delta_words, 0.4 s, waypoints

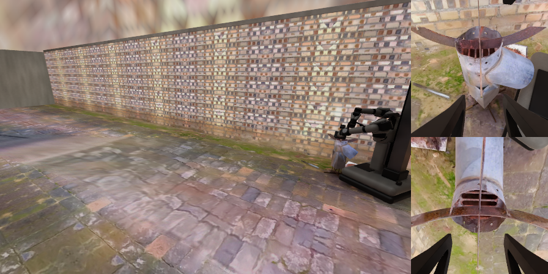R 1548 601 2120, -10 99 10, -64 1 -77, 53. L 1400 638 2014, 57 49 66, 75 1 -66, 40. Base. Camera 1124, 0 30 95, 100 0 0

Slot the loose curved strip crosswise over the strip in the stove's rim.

R open 1 L left 15 up 35 near 14 tipleft 1 open 1 B500500500
